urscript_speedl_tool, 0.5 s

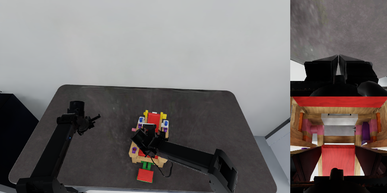R 52 759 411, 14 59 80, -99 1 17, 64. L -290 726 417, -4 90 43, -88 18 -45, 0. Camera 886, 1 75 66, 100 -2 0

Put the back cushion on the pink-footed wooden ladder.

speedl(in_tool([0.003, 0.007, -0.001, -0.04, -0.03, 0.04]), a=5) # right
rq_move(188) # right
speedl(in_tool([0.000, 0.000, 0.000, 0.00, 0.00, 0.00]), a=5) # left
rq_move(255) # left
